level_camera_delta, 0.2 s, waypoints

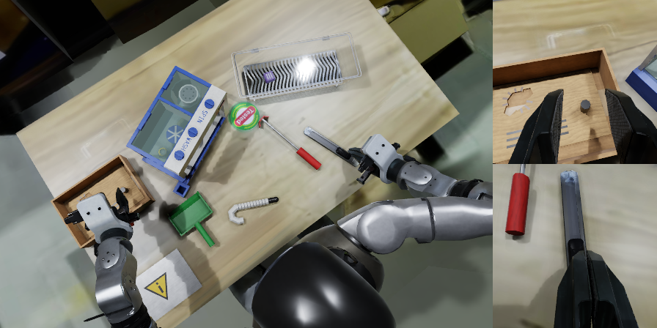R 242 792 154, -57 66 48, 62 -3 78, 0. L -280 728 54, -33 59 74, 92 1 40, 31. Camera 835, 0 99 16, 100 0 0

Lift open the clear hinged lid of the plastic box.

R494500506503506502500 L504502500497519514501
